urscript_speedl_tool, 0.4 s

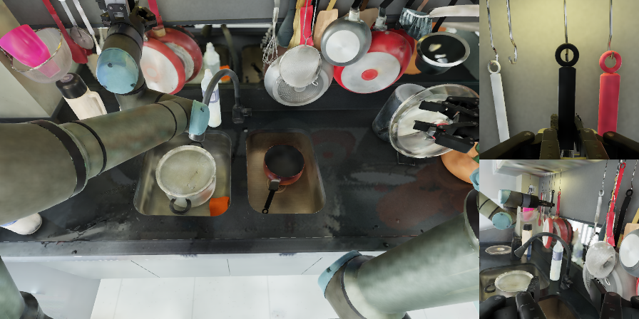R 415 417 397, -85 20 49, 48 -10 87, 60. L -288 337 718, -14 4 99, 99 6 14, 19. Camera 922, 0 83 55, 100 0 0

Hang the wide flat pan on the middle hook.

speedl(in_tool([0.000, 0.000, 0.000, 0.00, 0.00, 0.00]), a=5) # right
rq_move(79) # right
speedl(in_tool([-0.005, 0.002, 0.007, 0.00, 0.00, 0.00]), a=5) # left
rq_move(255) # left
